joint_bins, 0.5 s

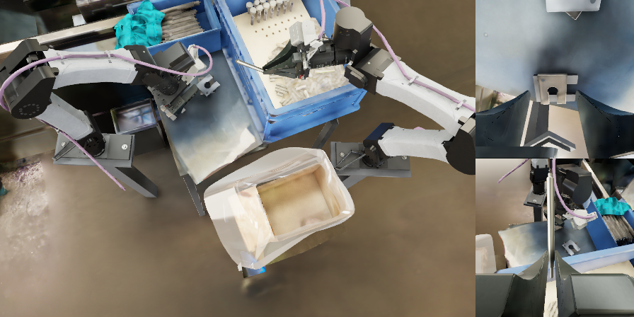R joints 46 62 42 7 -51 -16, 133 -80 251, -14 98 -13, 98 15 11, 8. L joints -58 85 47 -37 -3 -13, 136 184 29, 17 -19 -97, -70 -71 1, 65. Camera -294 -30 1024, 26 1 -97, 4 -100 0

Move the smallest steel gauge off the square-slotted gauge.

128 128 128 128 128 128 0 128 134 127 129 127 128 186
